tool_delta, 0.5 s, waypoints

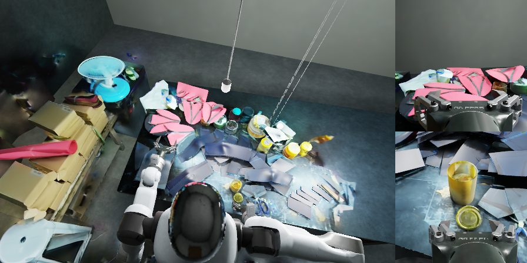R 276 1317 305, -5 77 64, 100 0 7, 80. L -168 1146 646, 22 24 95, 97 2 -23, 102. Camera 1346, 1 86 52, 100 -1 0

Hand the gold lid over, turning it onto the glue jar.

R499501525500500500499
